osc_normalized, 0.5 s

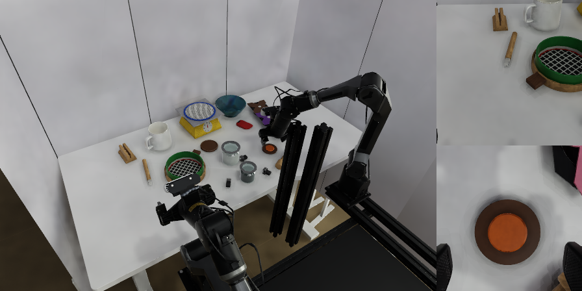R 290 -180 61, 33 -9 -94, -28 -96 -1, 76. L 110 308 205, 87 -2 -48, -2 -100 0, 100. Camera -393 497 848, 64 -40 -66, -53 -85 0

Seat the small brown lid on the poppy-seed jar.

[0.065, -0.016, -0.283, 0.000, 0.000, 0.000, -0.52, 0.000, 0.000, 0.000, 0.000, 0.000, 0.000, -1.00]
